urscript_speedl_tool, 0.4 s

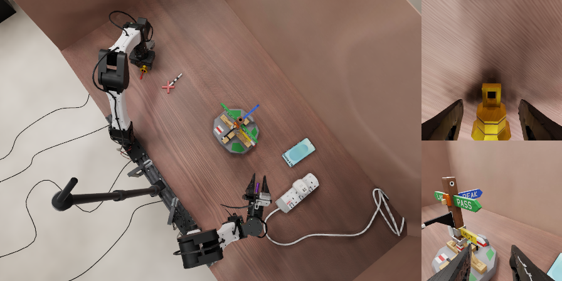R 182 1187 34, 14 -4 99, 99 8 -13, 33. L -308 1391 556, -5 98 -22, 97 0 -24, 52. Camera 1406, 0 99 15, 100 0 0

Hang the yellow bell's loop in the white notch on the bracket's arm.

speedl(in_tool([0.000, 0.000, 0.000, 0.00, 0.00, 0.00]), a=5) # right
rq_move(168) # right
speedl(in_tool([0.000, 0.000, 0.000, 0.00, -0.01, -0.02]), a=5) # left
rq_move(221) # left
